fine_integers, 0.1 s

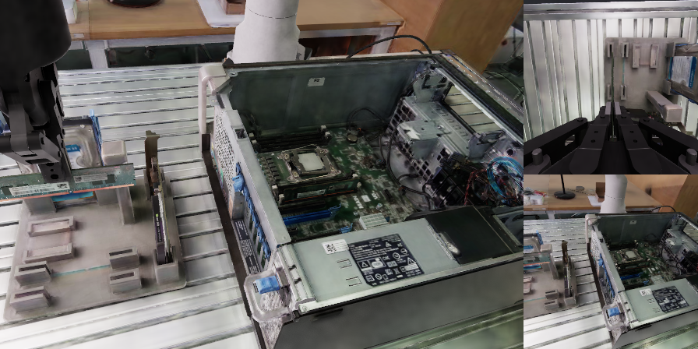R 612 -15 235, 1 0 -100, -81 -59 -1, 2. Camera 791 213 485, -69 -15 -71, -33 94 12
61199,-1492,23458,-27982,14180,-218,204

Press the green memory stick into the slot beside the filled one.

56264,2679,26983,-28003,14342,-17,0
